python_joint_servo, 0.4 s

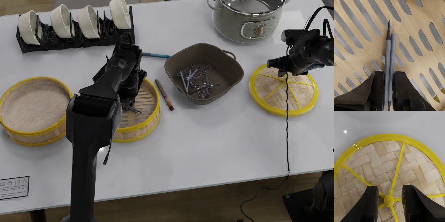R joints -11 106 -70 0 27 5, 431 -354 74, 44 -6 -90, -15 -99 -1, 24. L joints -24 130 -103 8 68 -76, 418 143 47, 7 7 -100, 73 -68 0, 7. Camera -298 165 966, 59 -12 -80, -18 -98 1
right.servo_j([-0.190, 1.858, -1.223, 0.000, 0.470, 0.083])
right.gripper.move(0.024)
left.servo_j([-0.416, 2.266, -1.799, 0.133, 1.192, -1.318])
left.gripper.move(0.007)

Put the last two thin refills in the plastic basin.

left.servo_j([-0.418, 2.071, -1.817, 0.084, 1.193, -0.984])
left.gripper.move(0.000)
